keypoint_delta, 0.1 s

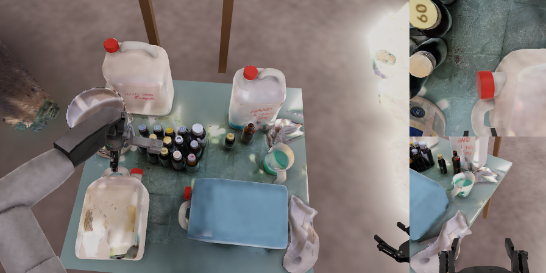R 509 817 75, -34 58 74, 90 -2 43, 70. L -322 985 331, -22 96 -16, 0 -16 -99, 34. Camera 1109, 0 91 41, 100 0 0

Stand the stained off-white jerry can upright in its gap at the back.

L501508503495498498496499489
